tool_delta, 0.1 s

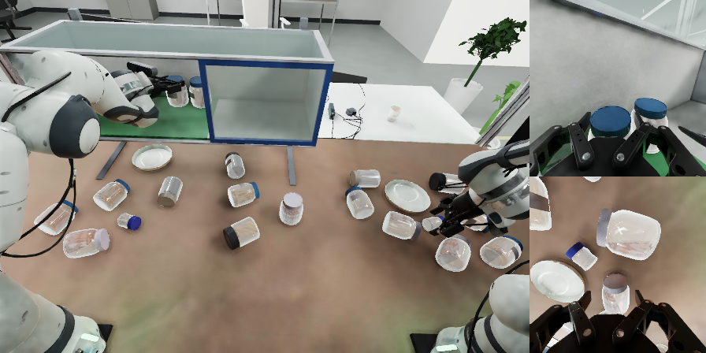R 604 710 501, -29 94 17, -42 3 -91, 88. L -361 470 1037, 50 13 86, 87 -1 -50, 87. Camera 822, 2 71 71, 100 -3 0

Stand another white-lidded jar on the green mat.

R500500500 L500499499500499500501
